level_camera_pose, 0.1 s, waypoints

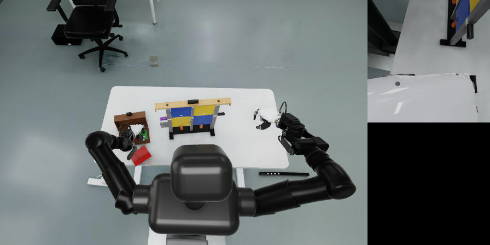R 367 912 483, -50 87 -1, -15 -7 99, 38, tips -54 108 197, -55 181 186, -64 128 153, -84 130 144, -104 131 134. L -260 1155 527, 51 86 4, -14 3 99, 59, tips 39 112 194, 41 193 191, 56 130 159, 76 134 150, 96 137 141. Camera 1190, -1 88 47, 100 1 0
R592728371450587499485493599038t500500500i500500500m500500500r500500500l500500500 L435789382551586504486503599059t500500500i500500500m500500500r500500500l500500500

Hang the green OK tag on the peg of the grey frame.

R592728371450587499485493599042t500502500i500498500 L435783382551586505486503599015
